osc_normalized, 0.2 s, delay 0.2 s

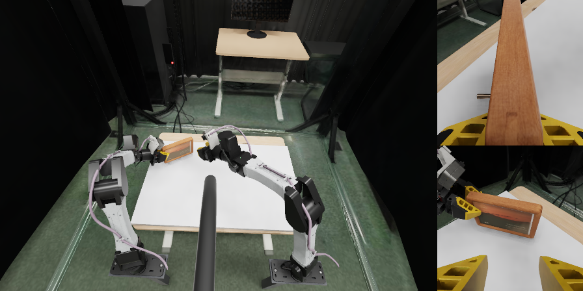R 435 87 244, 58 69 -42, 75 -66 -5, 39. L 490 290 119, 51 -75 -42, -84 -55 -3, 22. Camera -117 21 914, 64 0 -76, 3 -100 3

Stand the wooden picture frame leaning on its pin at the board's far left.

[-0.019, -0.029, 0.011, -0.004, -0.003, -0.007, 0.16, 0.017, 0.014, -0.014, -0.085, 0.113, 0.021, 1.00]
